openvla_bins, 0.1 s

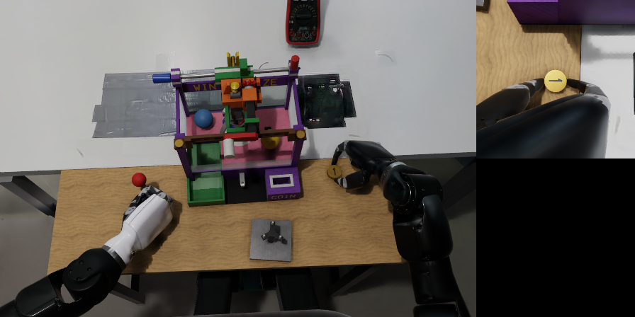R 203 28 925, -47 39 79, -8 -91 41, 29, tips -6 86 169, -6 139 177, -16 97 119, -34 98 119, -51 98 109. L -183 73 903, -26 -58 77, 95 -29 10, 33, tips -14 92 170, -15 149 177, 1 103 122, 22 107 121, 38 110 118. Camera 872, -3 -40 -92

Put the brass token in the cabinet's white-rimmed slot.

128 128 128 128 128 128 0 128 128 128 128 128 128 128 128 128 128 128 128 128 128 128 128 127 129 128 128 128 101 128 128 128 128 128 128 128 128 128 128 128 128 128 128 128
